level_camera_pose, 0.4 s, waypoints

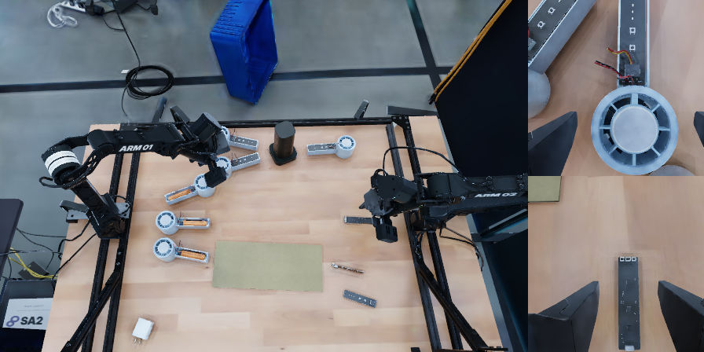R 286 968 327, -55 83 2, 4 1 100, 39. L -139 972 498, 43 89 15, 34 0 -94, 78. Camera 1035, 0 91 42, 100 0 0
R572742332445583502504501600039 L465743375543589515534500406078

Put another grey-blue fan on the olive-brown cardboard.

R567753333463593501504500600040 L454737365531594512538499408080
